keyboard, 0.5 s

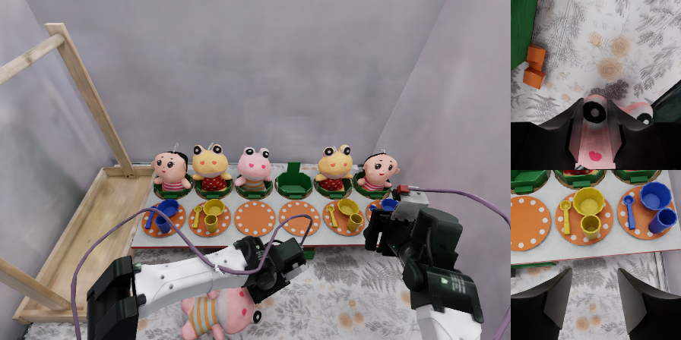R 326 554 336, 6 51 86, 100 0 -7, 54. L 21 716 254, 14 96 24, 47 15 -87, 27. Camera 810, 2 71 70, 100 -3 0

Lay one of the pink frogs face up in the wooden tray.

L> a100 r78 w30 i4 q8 l2 x27
